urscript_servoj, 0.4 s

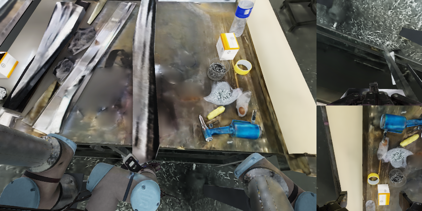R joints 46 -127 109 -94 -71 -41, 373 -496 436, 49 -2 -87, 0 100 -2, 88. L joints -14 -86 137 -129 -74 -125, 125 76 24, 32 12 -94, -35 94 0, 0. Camera 74 1 760, 44 4 -90, 4 -100 -2
servoj([0.7955, -2.2206, 1.9102, -1.6462, -1.2381, -0.7087]) # right
rq_move(0) # right
servoj([-0.2432, -1.5091, 2.3901, -2.2564, -1.2921, -2.1812]) # left
rq_move(255) # left

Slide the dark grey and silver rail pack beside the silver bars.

servoj([-0.1894, -1.5287, 2.4103, -2.2748, -1.2803, -2.1172]) # left
rq_move(254) # left
